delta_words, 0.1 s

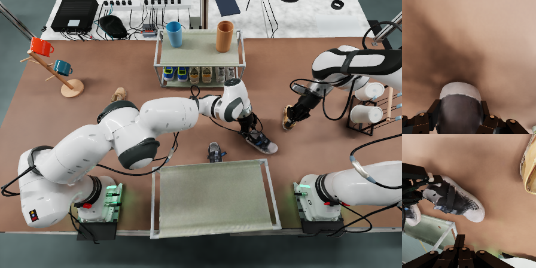R 403 772 337, -38 79 -48, 91 41 -4, 0. L 259 896 333, 40 86 -32, 62 0 78, 58. Camera 932, -1 94 35, 100 1 0

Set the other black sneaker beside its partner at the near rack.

R right 0 tipaway 0 L left 2 up 28 tipaway 0 close 40
